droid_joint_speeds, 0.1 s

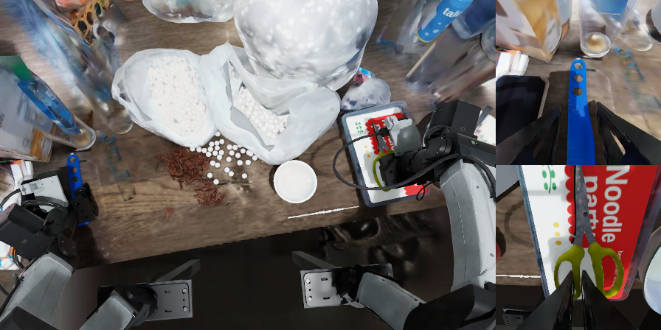R joints -24 85 57 -57 -4 -33, 246 -329 79, 11 2 -99, 15 -99 0, 14. L joints 43 81 19 12 21 23, 260 387 17, 69 15 -71, 21 -98 0, 52. Camera 148 -8 762, 19 -2 -98, -7 -100 1

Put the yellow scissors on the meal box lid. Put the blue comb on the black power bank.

[0.00, 0.00, 0.00, 0.00, 0.00, 0.00, 0.92, -0.04, 0.01, -0.01, 0.00, -0.07, -0.04, 0.47]
